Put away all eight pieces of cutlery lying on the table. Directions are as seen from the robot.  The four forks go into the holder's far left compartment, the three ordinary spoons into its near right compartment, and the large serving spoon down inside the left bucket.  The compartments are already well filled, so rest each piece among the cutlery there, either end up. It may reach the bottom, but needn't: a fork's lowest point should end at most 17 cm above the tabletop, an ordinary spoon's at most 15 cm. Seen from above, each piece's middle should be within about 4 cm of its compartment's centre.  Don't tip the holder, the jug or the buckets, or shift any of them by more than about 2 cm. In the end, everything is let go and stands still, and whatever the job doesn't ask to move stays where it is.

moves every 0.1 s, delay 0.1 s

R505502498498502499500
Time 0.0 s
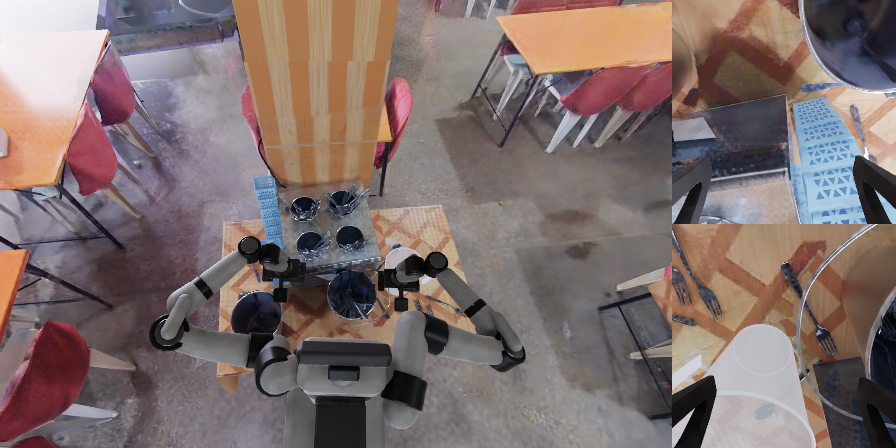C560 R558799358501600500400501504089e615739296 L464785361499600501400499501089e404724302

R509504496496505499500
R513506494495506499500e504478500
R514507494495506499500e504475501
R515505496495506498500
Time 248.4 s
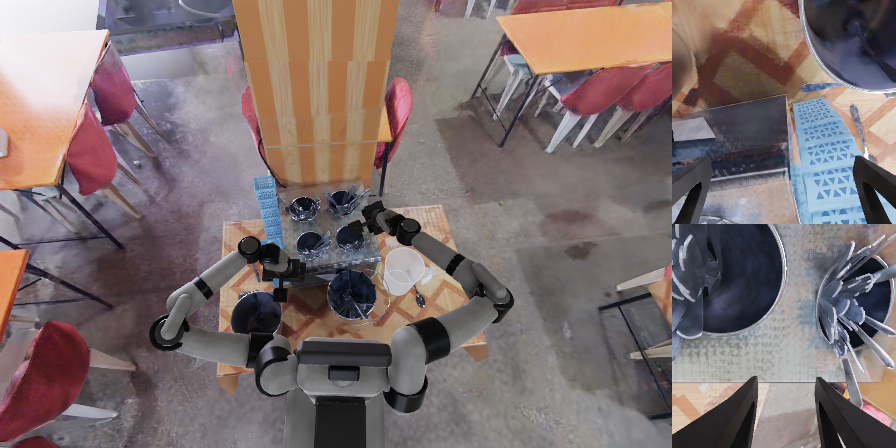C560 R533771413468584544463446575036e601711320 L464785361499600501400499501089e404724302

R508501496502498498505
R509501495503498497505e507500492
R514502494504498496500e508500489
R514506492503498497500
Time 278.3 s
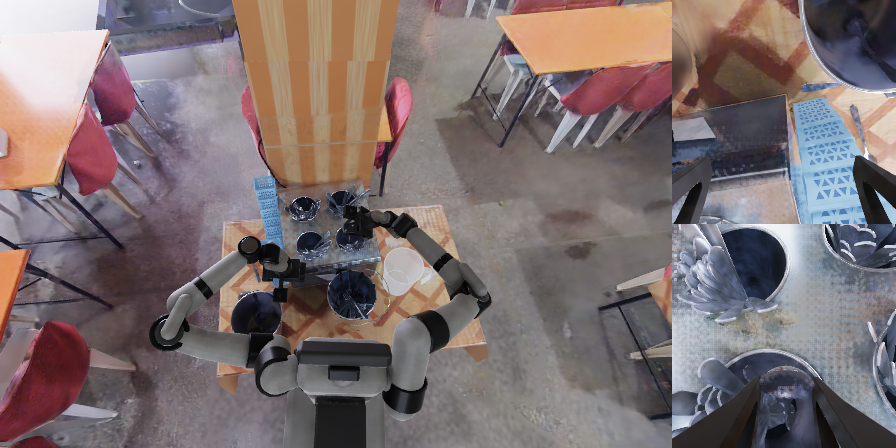C560 R514780406428569506504495600032e595730327 L464785361499600501400499501089e404724302

R499509500
R498509500
R498509499
R498508499
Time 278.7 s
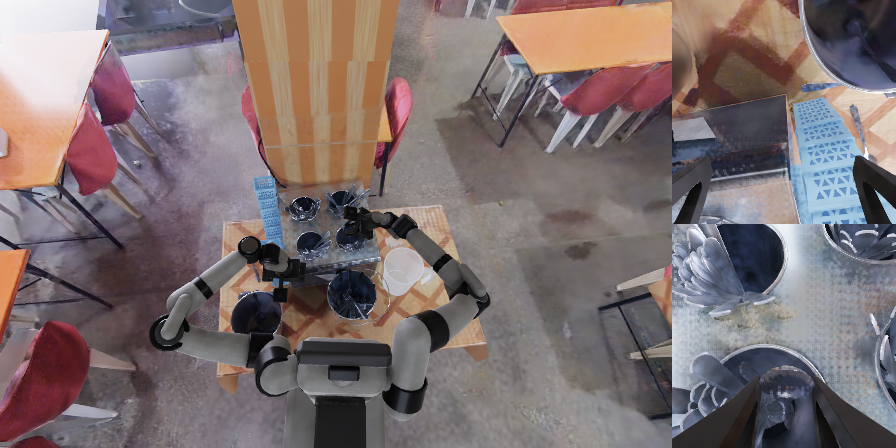C560 R514782407428569507504494600032e595731327 L464785361499600501400499501089e404724302

R498509498
R498510498
R498510498
R498510498
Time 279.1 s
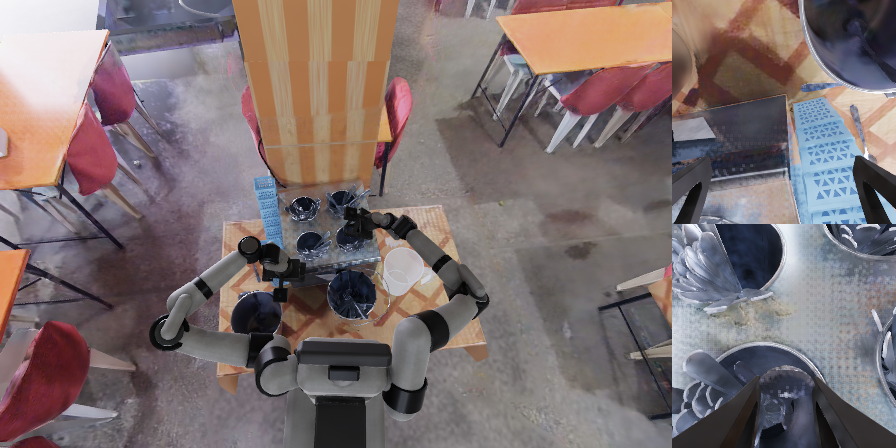C560 R514783407428569507504494600032e595732327 L464785361499600501400499501089e404724302

R498509497
R498508497
R498507497
R498506497
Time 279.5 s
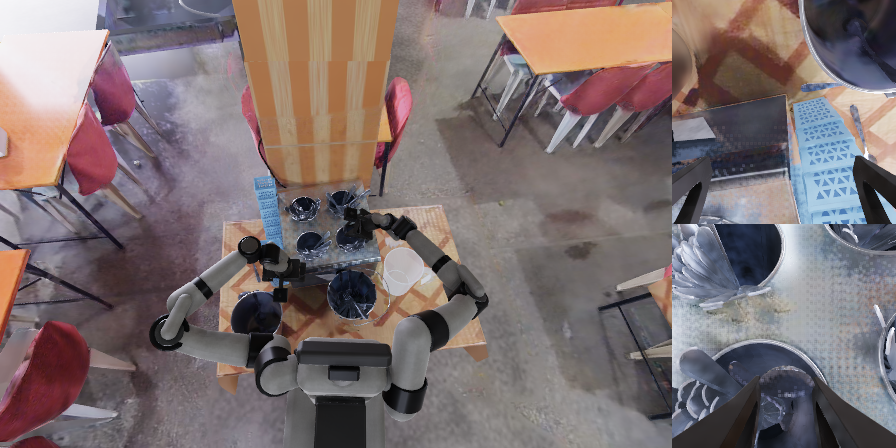C560 R514784407428569507504494600032e595732327 L464785361499600501400499501089e404724302

R498506497
R498506497
R498504497
R498504497
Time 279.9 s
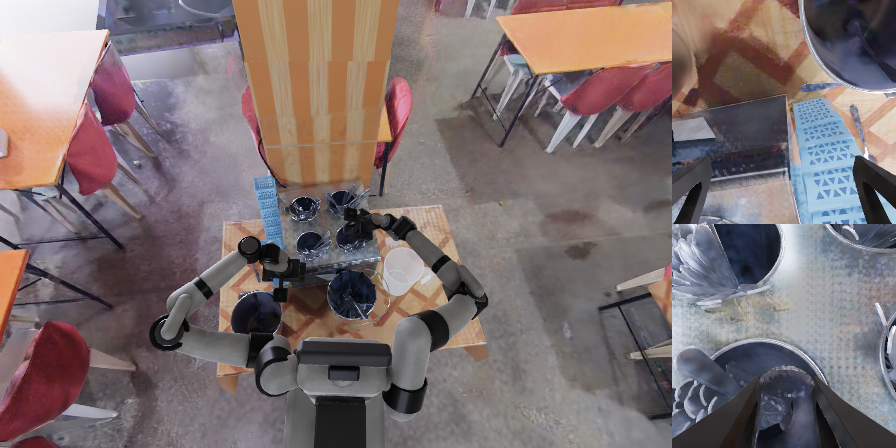C560 R514785407428569508504494600032e595733327 L464785361499600501400499501089e404724302

R498504497e499507500
R498504497
R498503497
R498502497
R498501497
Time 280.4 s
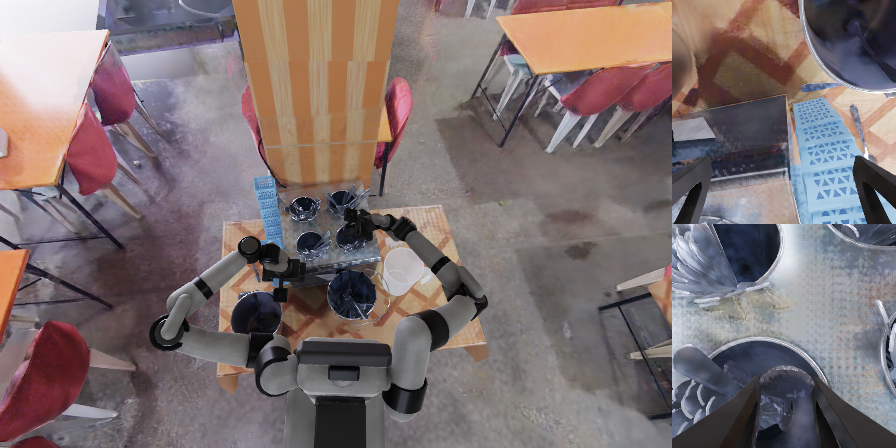C560 R514785408428569508504493600032e595734327 L464785361499600501400499501089e404724302

R498501497
R498501497
R498502497
R498501497
R498501497
R498501497
R498502497
R499502498
R499502498499499500514
R499502498
R499502500500500500496
R500501501500500500491
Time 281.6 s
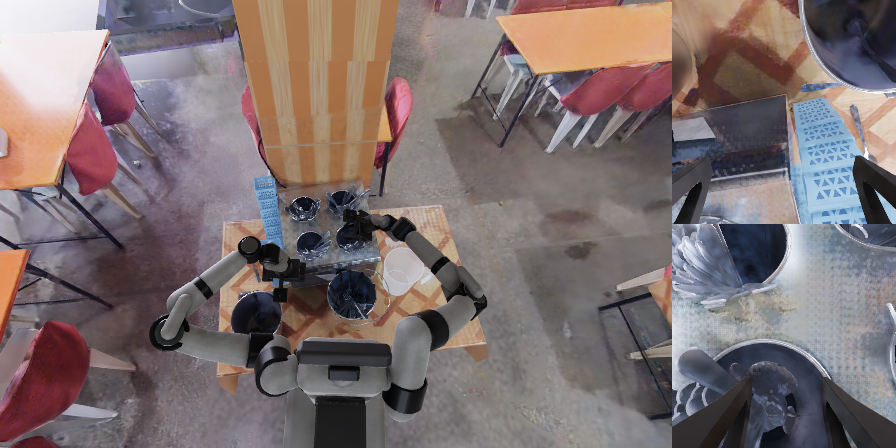C560 R514786407428569506503494600042e595734327 L464785361499600501400499501089e404724302

hold
R501501501500500499507
R501501501500500499506
R501501502
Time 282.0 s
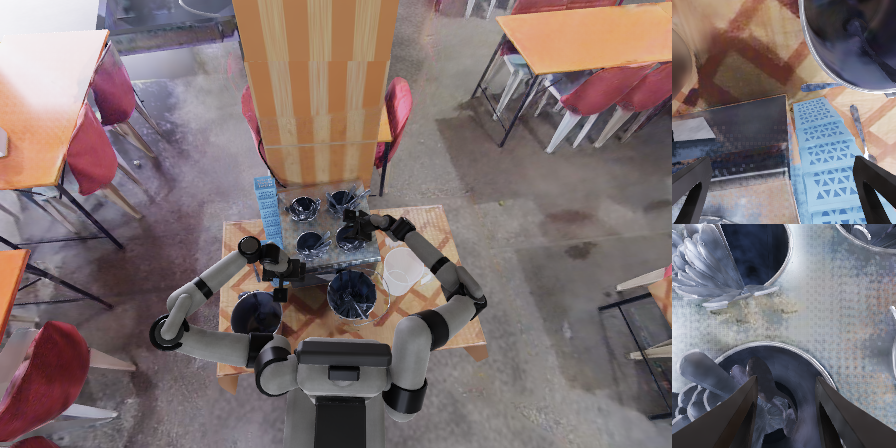C560 R513786406428569505503495600037e594734327 L464785361499600501400499501089e404724302

R502500503
R502500503
R502499502
R502500502
R503500502
R503500503
R503500503
R502499502
R502499503
R503500503
R502500502
R504494502
R506488503
R506483503
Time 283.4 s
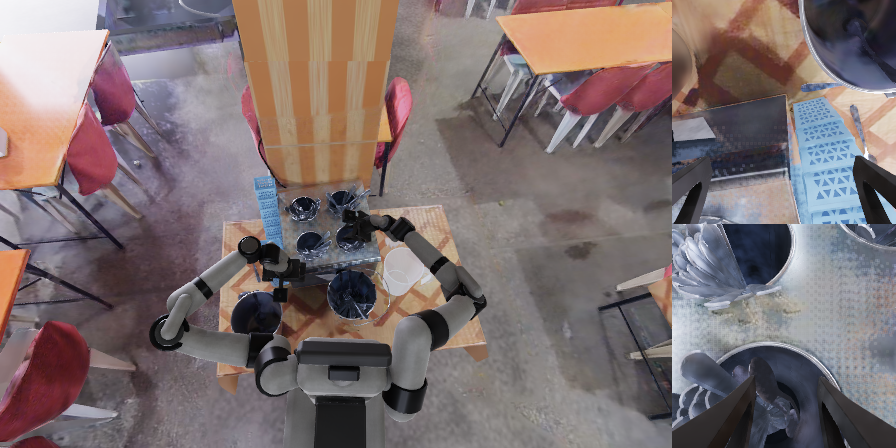C560 R513786406428569504502496600039e594734327 L464785361499600501400499501089e404724302

R507482503
R507483504
R510485503
R513486502501502500500
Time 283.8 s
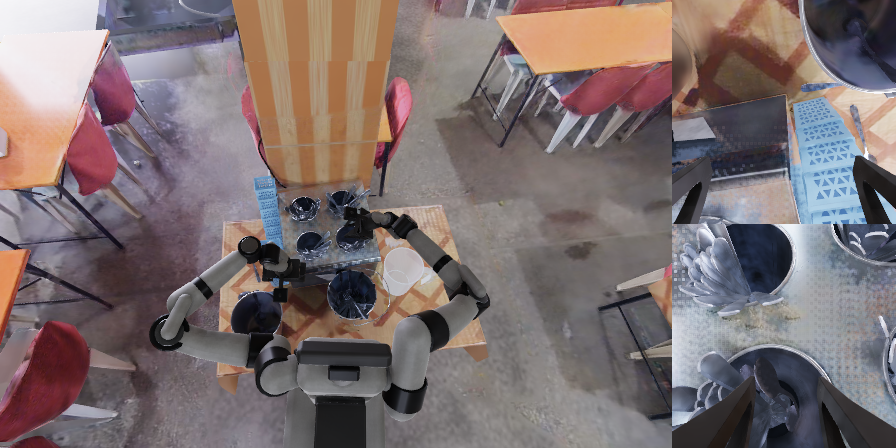C560 R514781405428569504502496600039e596731327 L464785361499600501400499501089e404724302

R515486502501503500500
R515487502501503500500
R514486502501503500500
R515486502502503500500
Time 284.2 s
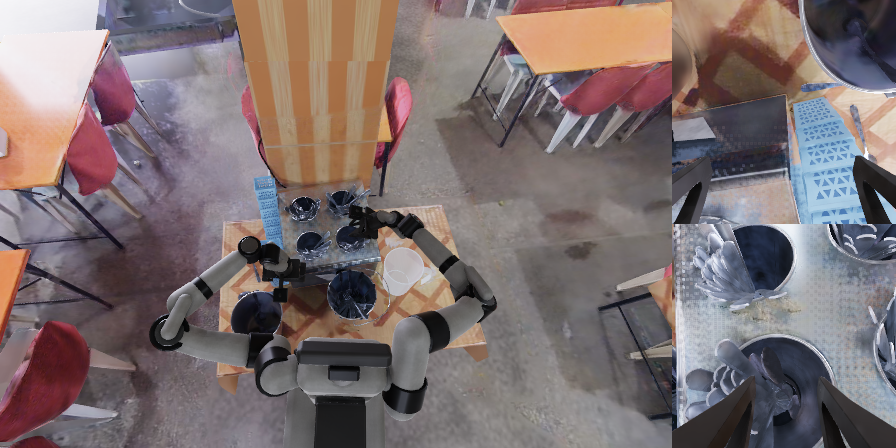C560 R518777404428569505503496600039e598729324 L464785361499600501400499501089e404724302

R511489503502502499500
R512492504502503499500
R514492502501504500500
R518491502501505500500
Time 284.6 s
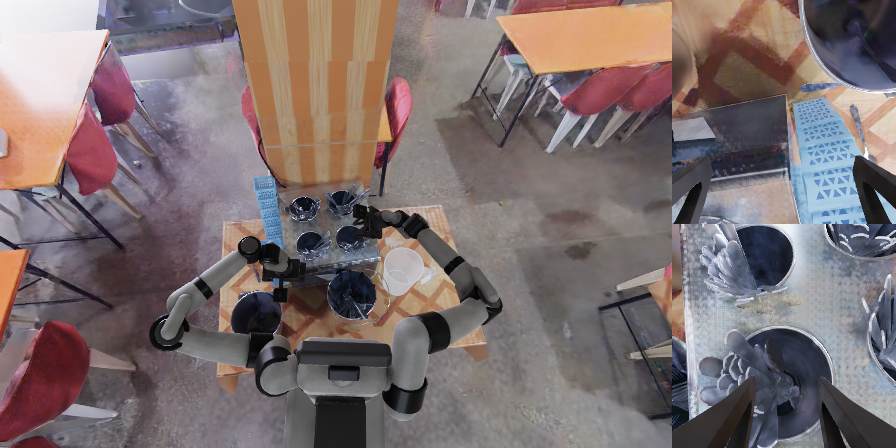C560 R522774403428569506505496600039e601726322 L464785361499600501400499501089e404724302

R520493502501505499500
R518493501501504499500
R517493501501504500500
R518492502502504500500
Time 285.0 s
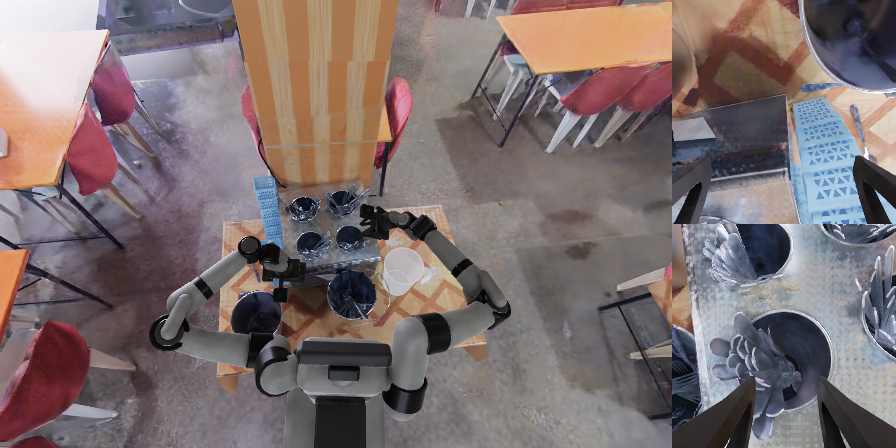C560 R527772402428569509509496600039e604723319 L464785361499600501400499501089e404724302

R515493502502503500500
R515495501501504500540
R515495501501504500540
R518496500501504500537
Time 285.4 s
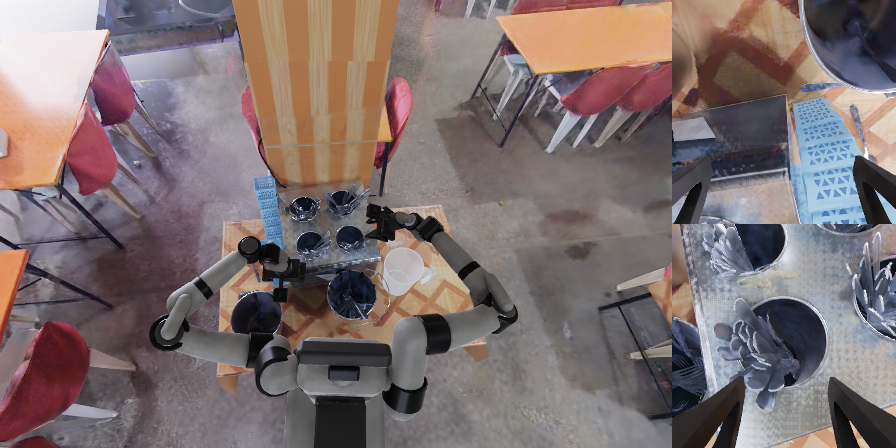C560 R533770401429569512513496599062e606720315 L464785361499600501400499501089e404724302

R518496501502504500518
R517496500501504500507
R516496500501504500500
R515495501502504500500
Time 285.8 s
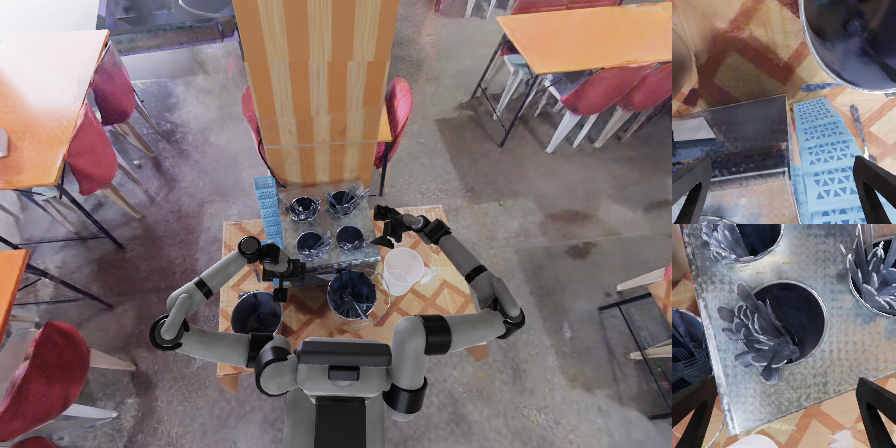C560 R538770400430570515517496599089e608718312 L464785361499600501400499501089e404724302

R513496501502504500500
R512497501501503500500
R510497502
R509497502501502500500
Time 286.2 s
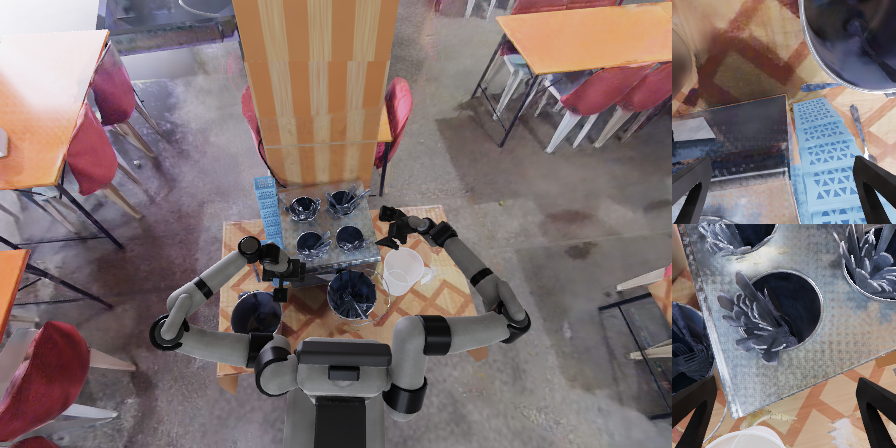C560 R542769399430570517520496598089e610716309 L464785361499600501400499501089e404724302

R509497502501503500500
R510497501501503500500
R508497501
R508497502
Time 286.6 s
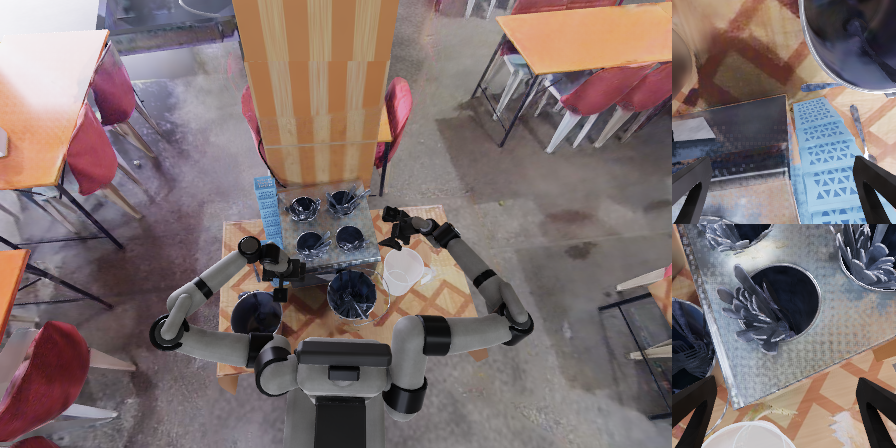C560 R545769398431570518522496597089e610714307 L464785361499600501400499501089e404724302

R507497502502502500500
R507497502
R507497502501503500500
R507498502
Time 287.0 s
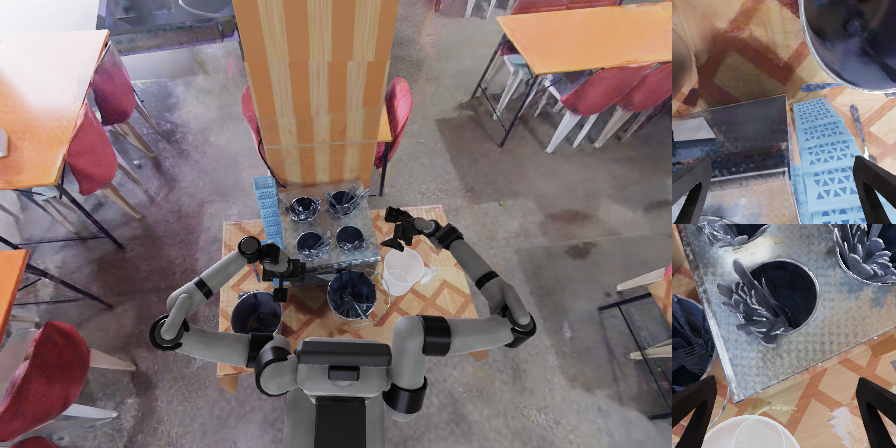C560 R547769398431570520523496597089e611713306 L464785361499600501400499501089e404724302

R508498501
R508498501
R508498501501502500500
R507497501
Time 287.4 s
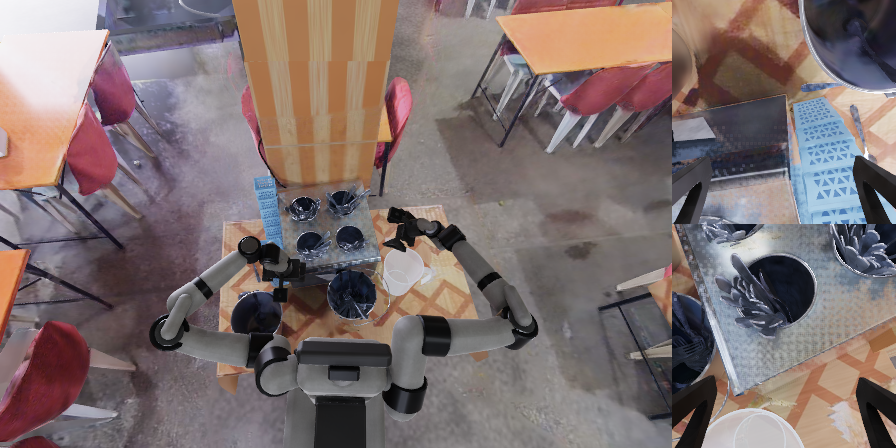C560 R549769398431570521525496597089e611713305 L464785361499600501400499501089e404724302

R506498501
R504498502
R502498502
R502498502
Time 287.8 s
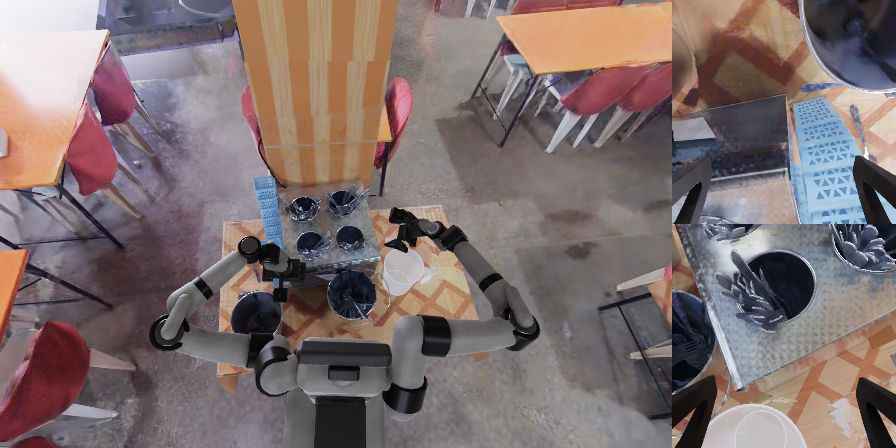C560 R550769397431570521525496597089e612712304 L464785361499600501400499501089e404724302

R502498502
R502498502
R501498502
R501499502
hold
L486496500502500497500
L472492500505499494500
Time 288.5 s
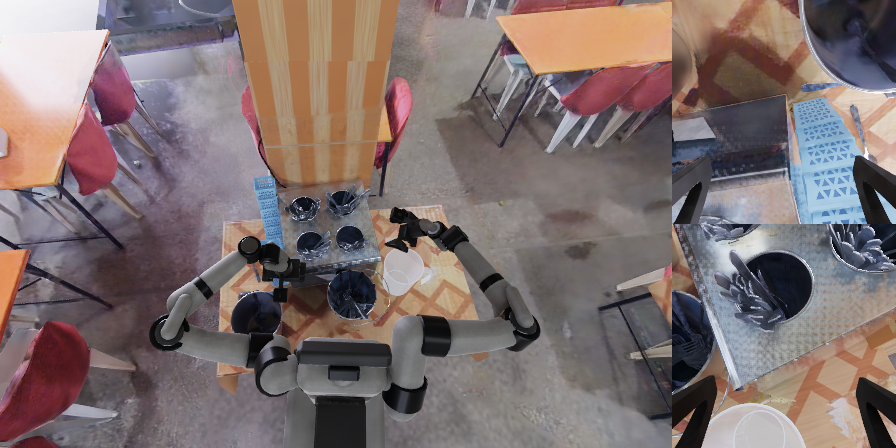C560 R550768397431570522526495597089e612712304 L463785360500600501400500502089e404725301

L462490501506497492500
L473494501504498495500
L474497499505498495500
L469497498506498494500
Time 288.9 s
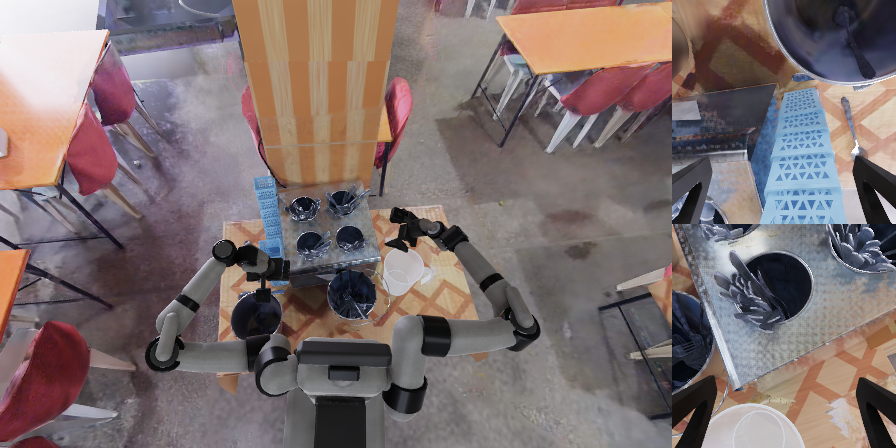C560 R550768398431569522526495597089e612712304 L453782361509599507400509501089e402732290

L461497498508495492500
L474497500506496495500
L476501498505496494484e504524482
L470504498506495493484e506528482
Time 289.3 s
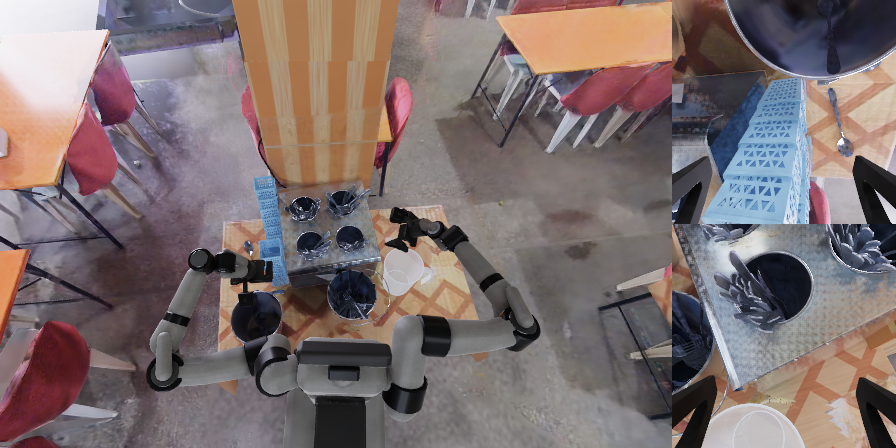C560 R550768398431569522526495597089e612712304 L441781360517597515402517498086e402740281

L461501502510492492491
L475498503507494495500
L479507504504494495480
L476514507504493495480
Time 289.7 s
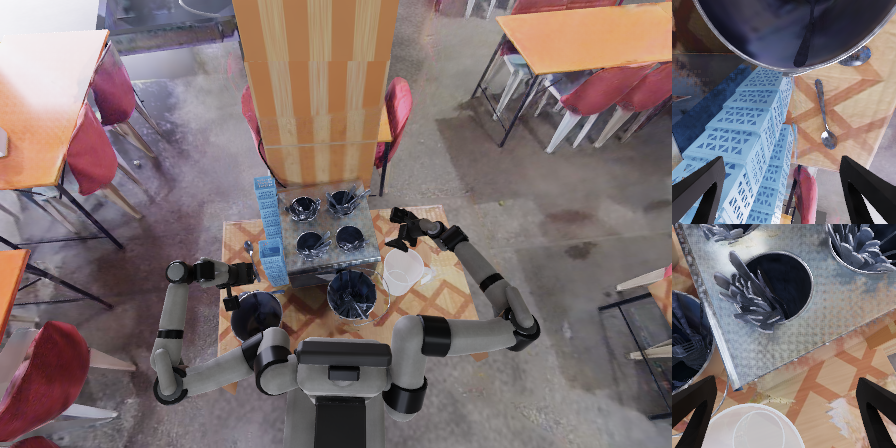C560 R550768398431569522526495597089e612712304 L430783360523594524404526492068e405749275

L471514508505491495489
L477516512504492495480
L480518518504492495480
L483515517503493497489
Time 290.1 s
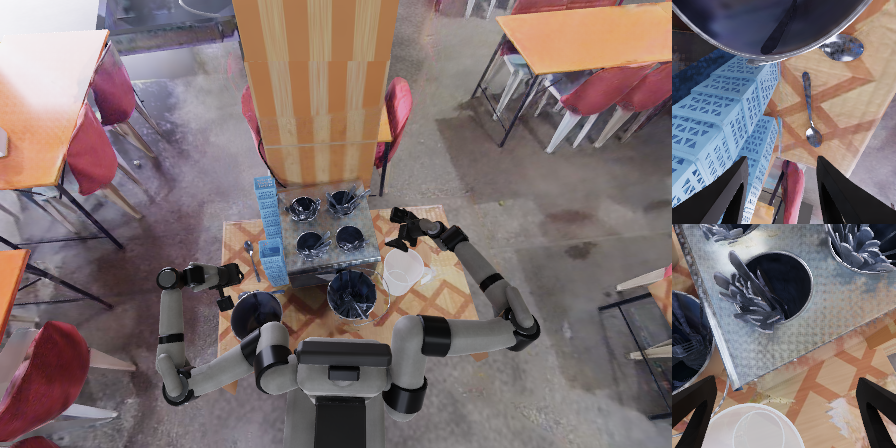C560 R551768398431569522526495597089e612712304 L420791364526592530407533483037e407756276

L486514519503494498491e504509512
L487519522502495499491e503507516
L486520521500495499494
L489518523500495500500
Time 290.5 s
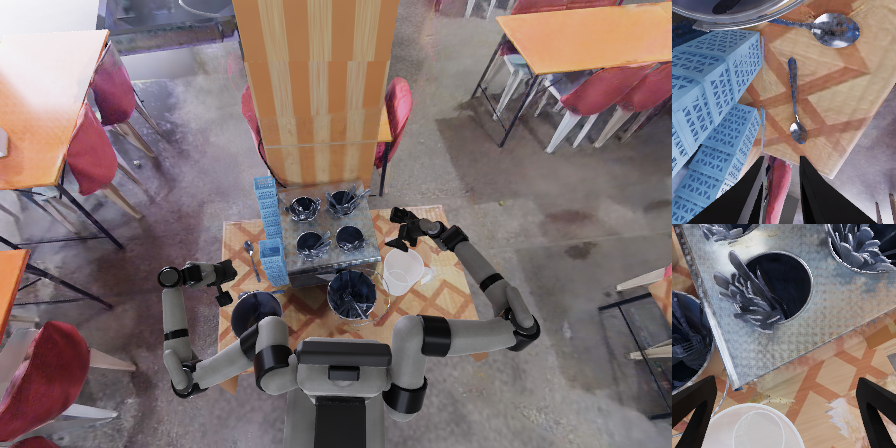C560 R551768398431569522526495597089e612712304 L415799371526591534409535476021e410761281

L490518527501495502500
L492519526501495501500
L494520526501495501500e501499517
L494521527501496503500e496491514
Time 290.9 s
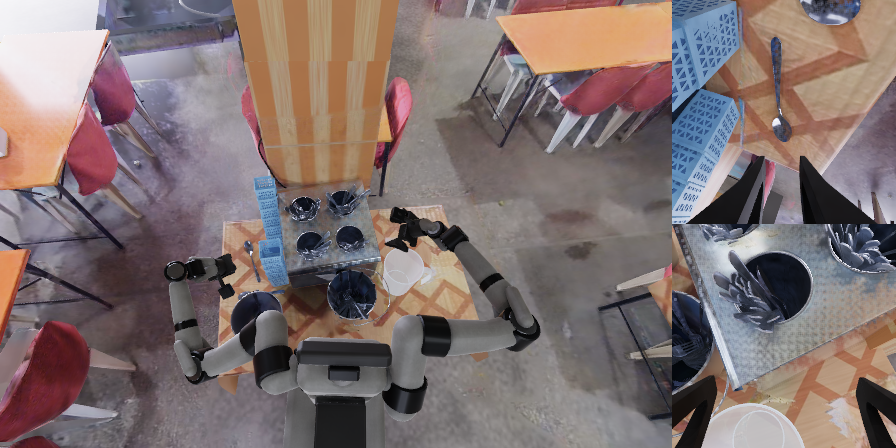C560 R551768398431569522526495597089e612712304 L411808380522591535411533469021e413765290

L490521527500496506500
L490520528500496506500
L494521529501496506500
L498524529501496506500e502493521
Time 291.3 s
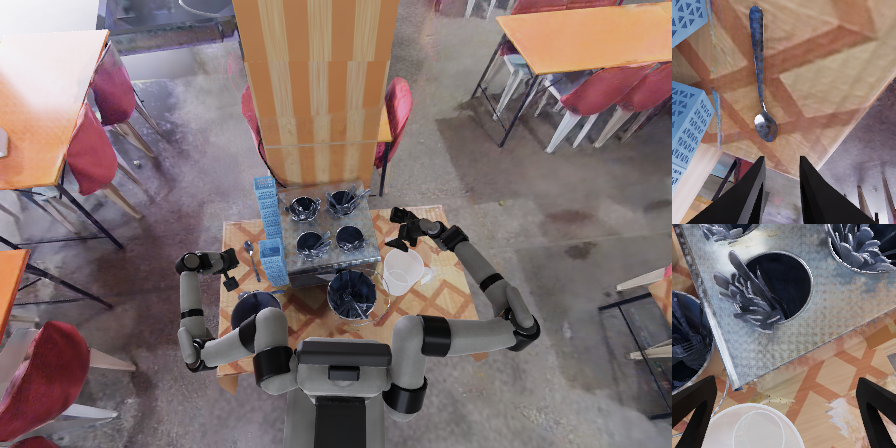C560 R551768398431569522526495597089e612712304 L408818390513593535410525465021e413763297

L499514519501497504500e499492512
L498512517500498506500
L494517520500498509500
L501523524500498508500
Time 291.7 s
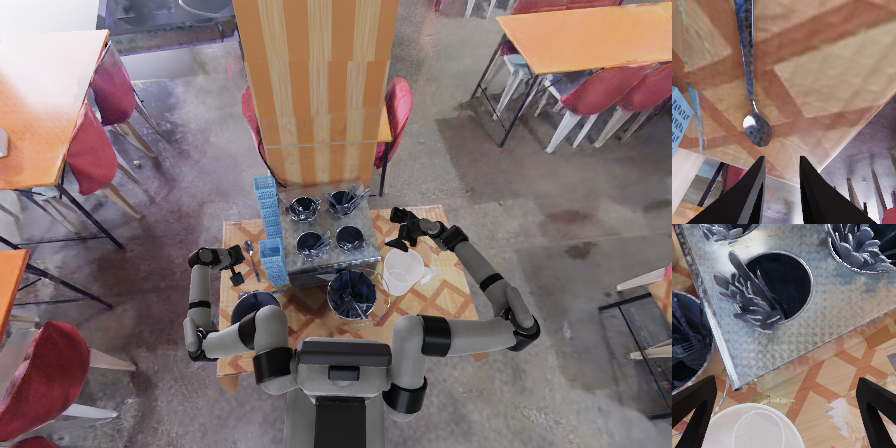C560 R551768398431569522526495597089e612712304 L408826398503594535410518461021e415762303

L505517518501498504500
L506514512501499504500
L506512509501499504500
L509513507501500503500
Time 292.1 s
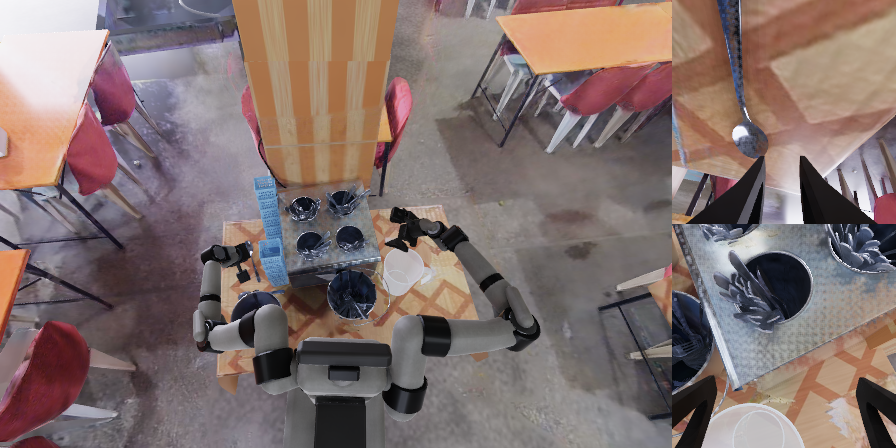C560 R551768398431569522526495597089e612712304 L409834403496594535409511460021e419763308

L508513505500500503500
L504510504
L503506505500499502500
L502504505
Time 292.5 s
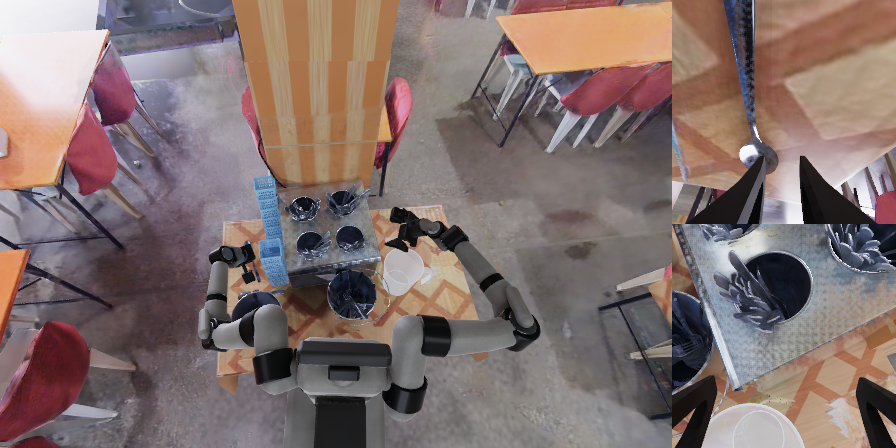C560 R551768398431569522526495597089e612712304 L412839404493594534409508460021e421765310

L503505504501500502500
L502505503
L503505502
L503506502500500501500
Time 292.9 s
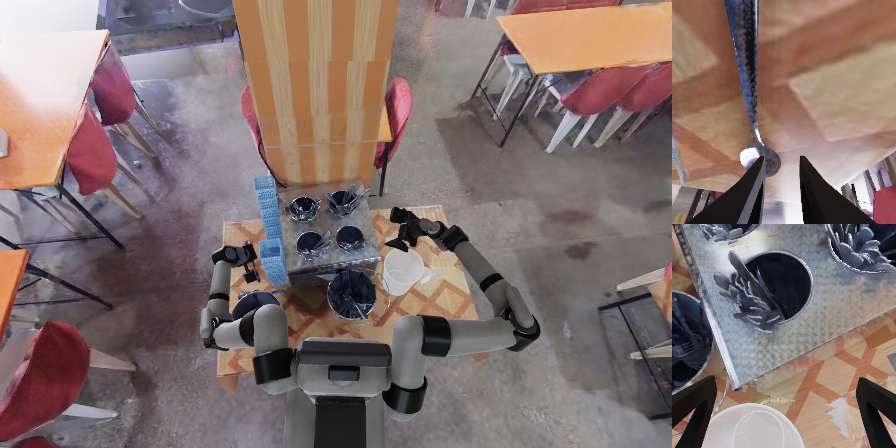C560 R551768398431569522526495597089e612712304 L412840405491593535409506460021e422765311

L503505503
L502502503
L501500503
L501499502
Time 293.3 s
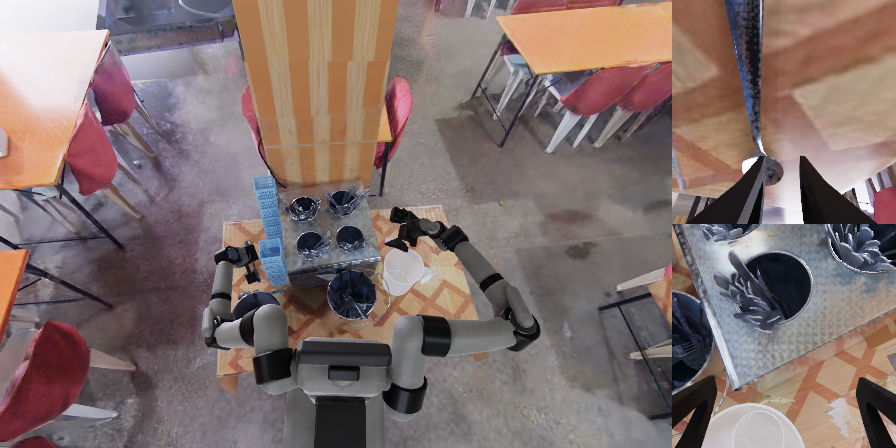C560 R551768398431569522526495597089e612712304 L413842405490593534409505460021e423766311

hold
hold
L501500502
L501500502
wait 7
L505502499
L510504498
L513506497500501500500
L514509495
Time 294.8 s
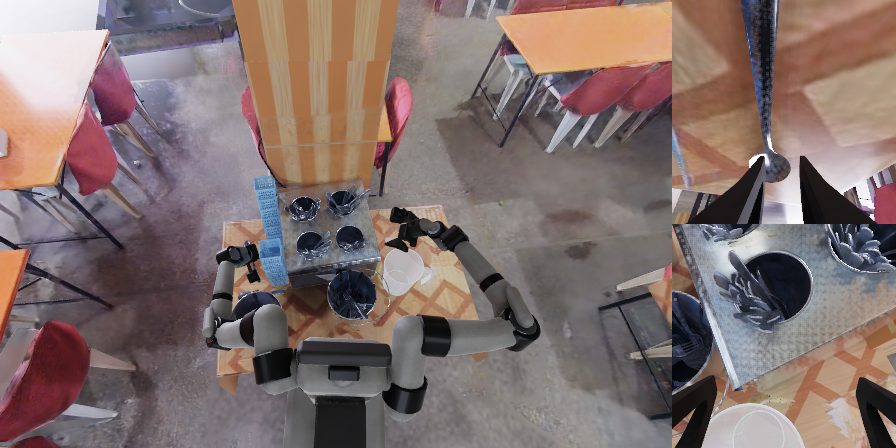C560 R551768398431569522526495597089e612712304 L415842406489593536408505460021e423766311

L509511496
L505511498
L501510499
L499509499
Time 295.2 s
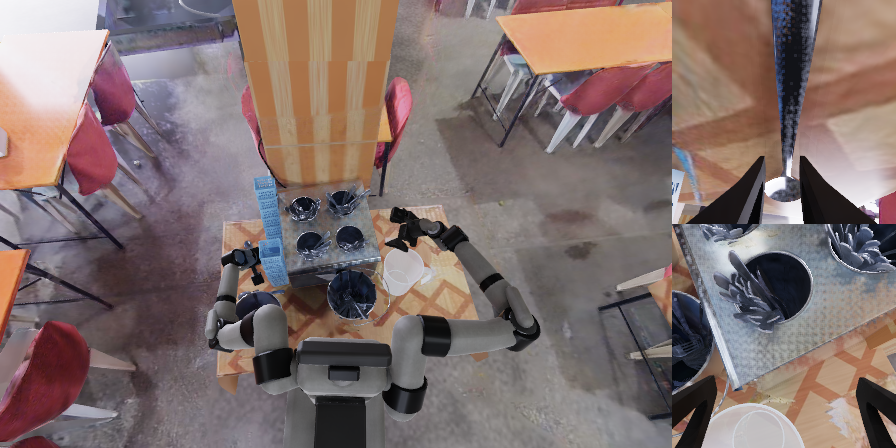C560 R551768398431569522526495597089e612712304 L419846405490593535408505461021e425768310

L500506501
L500503501
L500501501500500500478
L499501500500500500478
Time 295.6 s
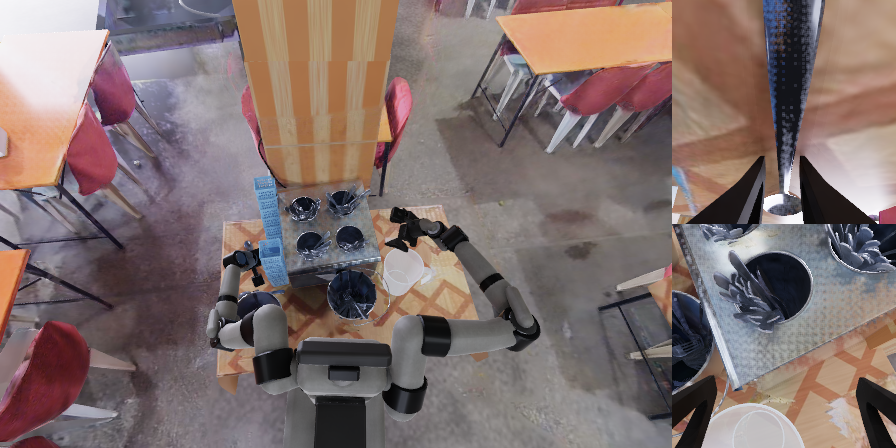C560 R551768398431569522526495597089e612712304 L419848405490593535408505460018e425768311

L500501500500500500487
L500501499500500500487
L500501499500500500487
L500494499
L499488500
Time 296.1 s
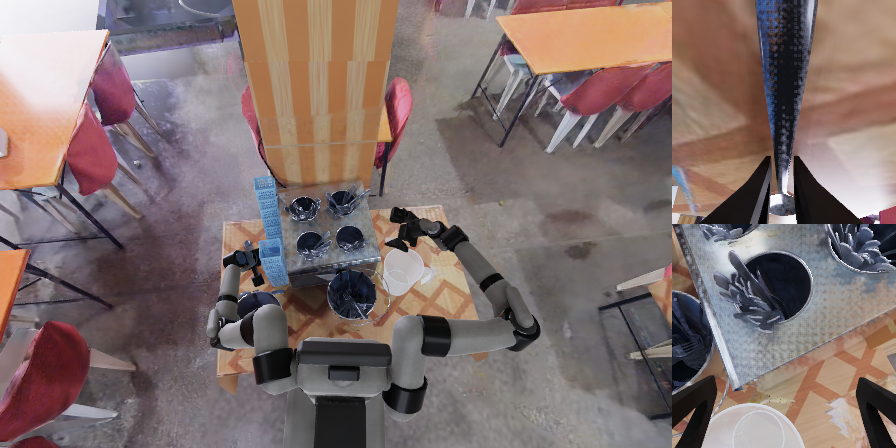C560 R551768398431569522526495597089e612712304 L419848405490593535408505461014e425768311

L490479504
L476475506
L479479506
L490488504
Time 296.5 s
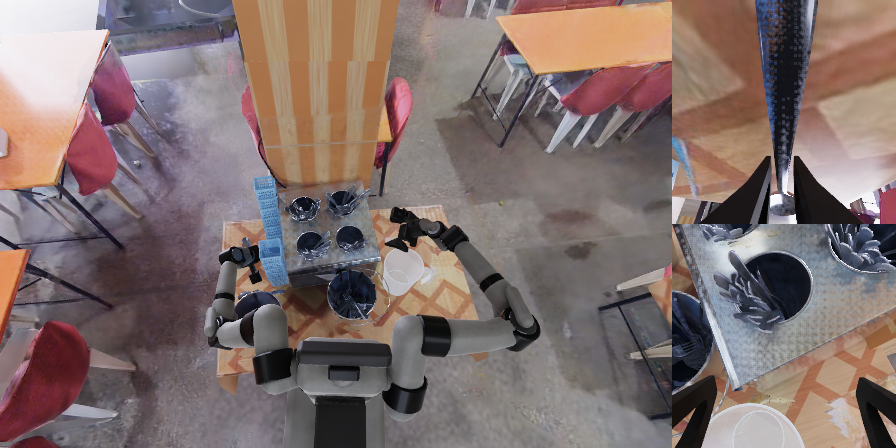C560 R551768398431569522526495597089e612712304 L415842407490593536408505461014e424766312

L500498499
L502502496
L502501496
L501501496
L501501497
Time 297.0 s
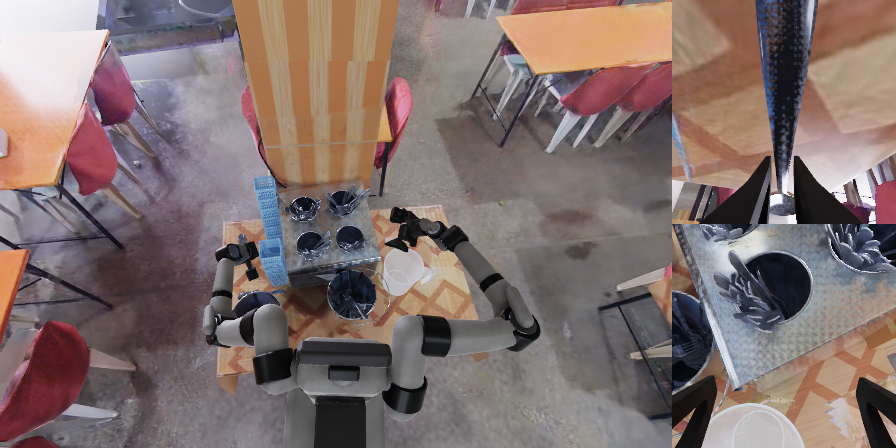C560 R551768398431569522526495597089e612712304 L414840408489593536408505460014e423765313

L500500498
L500500498
L500500497
L500500497
L500500498
L500500498
L500500498
L500500497
L500501497
L499485485492501498490
L498470473486502496490
L492461473487503497490
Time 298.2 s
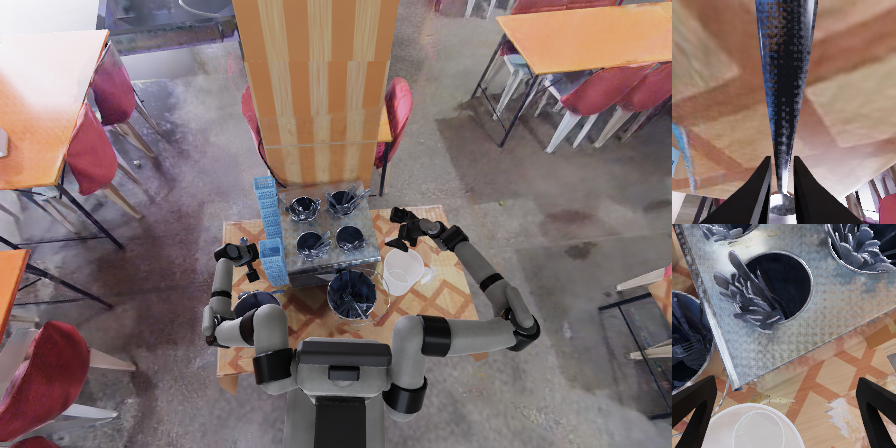C560 R551768398431569522526495597089e612712304 L416838403493596529408505461014e422764312

L489461476489503498490
L494468476490504498490
L495471478492504499490e478470494
L495470479492502499490e476464493
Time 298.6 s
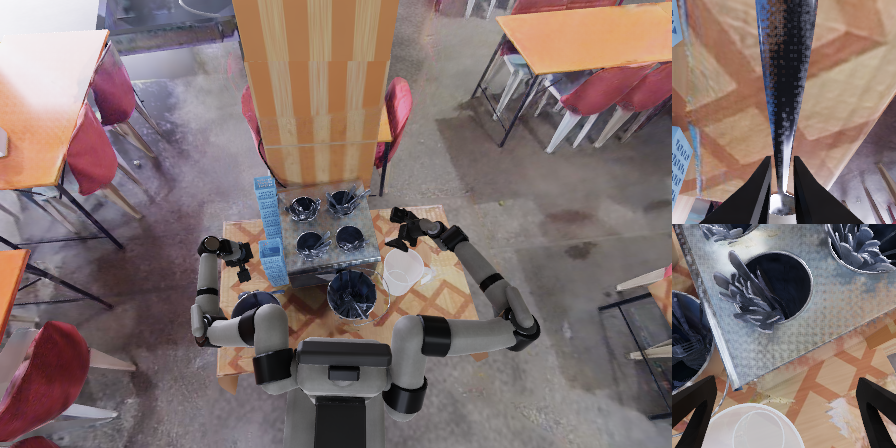C560 R551768398431569522526495597089e612712304 L414825394498599514407503464014e417758311

L493469480492500500490
L495467480492499500490
L500467478491499499490
L503466474490497498490
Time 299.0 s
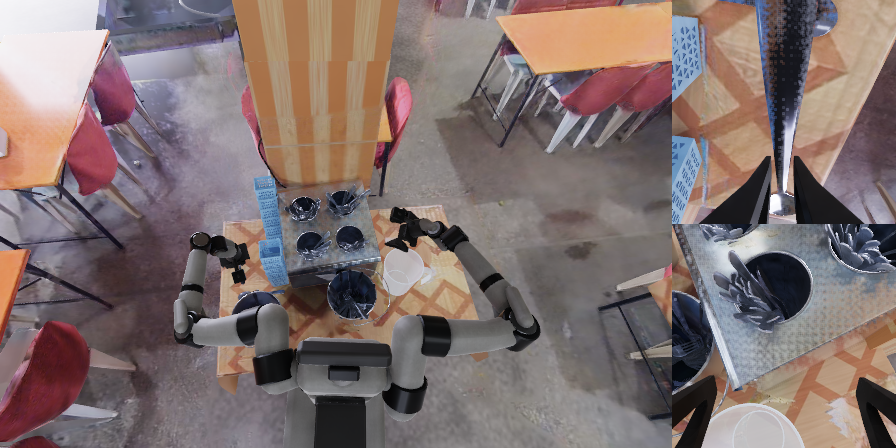C560 R551768398431569522526495597089e612712304 L415815385502600501406502465014e409744308

L503464473490495498490
L506460468488494497490
L508459464487493496490
L511457463487493495490
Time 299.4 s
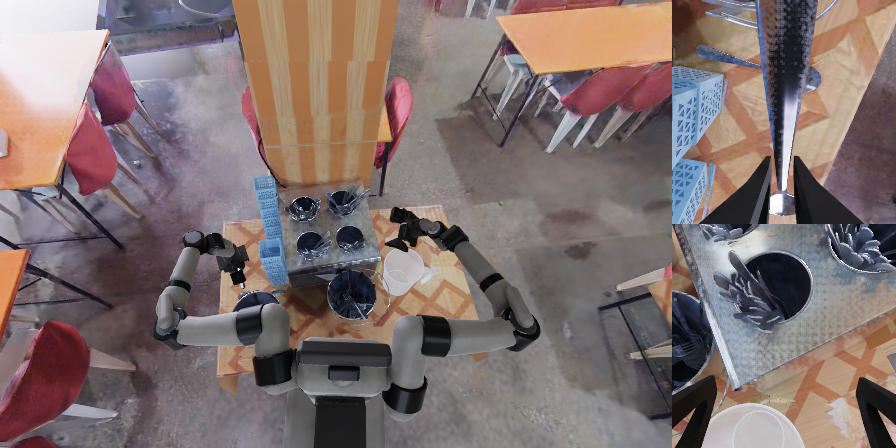C560 R551768398431569522526495597089e612712304 L419802373508598485409501458014e404727305

L513456461487493494490
L517458460487492493490
L518459460488492493490
L520462459487492492490
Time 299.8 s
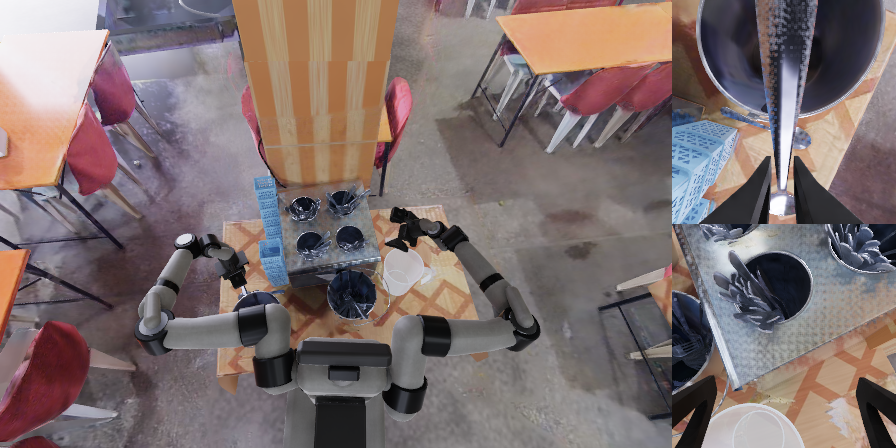C560 R551768398431569522526495597089e612712304 L427786357521592468414502449014e403709298

L521464458487491492490
L520472463488492493490
L518478469490493493490
L517483473491493494490
